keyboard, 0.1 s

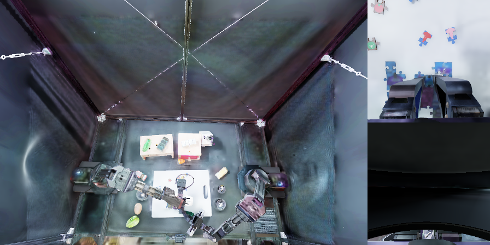R 43 1232 16, -77 34 54, -57 1 -82, 0. L 15 1226 86, 2 99 15, 99 0 -12, 10. Camera 1252, 3 90 44, 100 -4 0

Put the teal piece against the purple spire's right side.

L> z15
